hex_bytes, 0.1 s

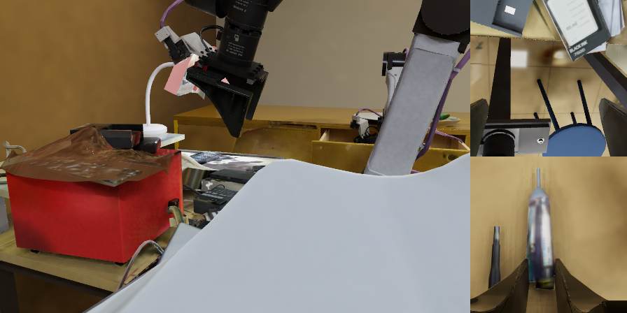R 442 372 1404, -59 49 64, 68 -13 72, 19. L 7 97 646, -27 93 24, 27 -17 95, 86. Camera 321, 0 24 97, 100 0 0

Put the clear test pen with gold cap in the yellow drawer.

800800800800800800FFF800800800800800800007
